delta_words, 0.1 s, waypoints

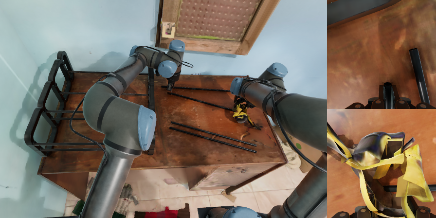R 516 811 599, -12 99 4, -96 -12 24, 45. L 122 839 700, 0 100 -7, 26 6 96, 10. Camera 856, 8 82 56, 99 -10 0

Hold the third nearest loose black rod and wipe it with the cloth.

R right 12 down 2 near 4 cw 1 close 39 L right 1 near 1 ccw 1 close 10
